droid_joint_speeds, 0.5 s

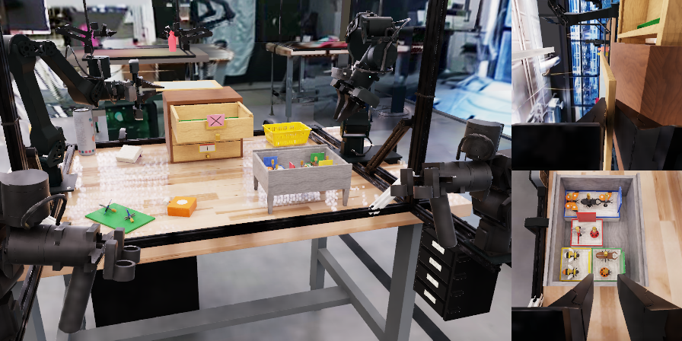R joints 72 80 76 -76 30 71, -218 -292 215, 3 52 -85, 100 -5 0, 18. L joints 49 80 29 49 49 91, 184 126 236, -1 -100 -1, -1 1 -100, 5. Camera -1255 228 503, 90 -26 -36, -27 -96 0

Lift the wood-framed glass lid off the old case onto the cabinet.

[0.00, 0.00, 0.00, 0.00, 0.00, 0.00, 0.77, 0.11, 0.14, -0.03, 0.19, 0.09, 0.00, 1.00]
